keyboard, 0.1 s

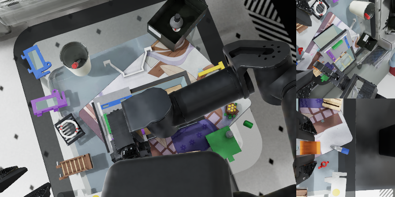R -36 1052 41, 9 96 -25, -94 0 -33, 26. L -259 908 11, 63 52 58, 78 -49 -39, 82. Camera 1174, 0 98 21, 100 0 0

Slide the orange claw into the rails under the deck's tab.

R> w1 j1 z14
